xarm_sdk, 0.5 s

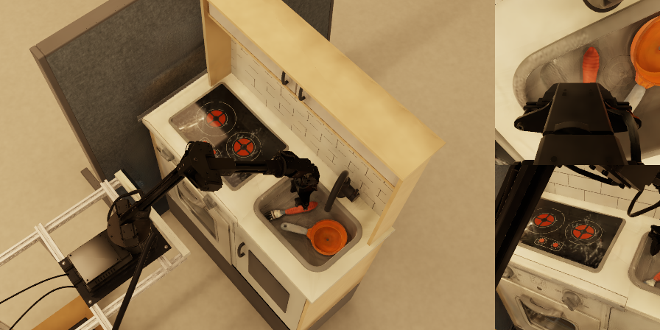R 385 -157 -14, 1 1 -100, -39 -92 -2, 34. Camera -107 -574 1390, 28 36 -89, 79 -62 0
arm.set_servo_cartesian([384.9, -156.9, -13.7, -179.1, -0.2, -23.2])
arm.set_gripper_position(513)

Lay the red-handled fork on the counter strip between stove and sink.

arm.set_servo_cartesian([381.1, -175.1, -22.6, -180.1, 0.0, -25.9])
arm.set_gripper_position(509)
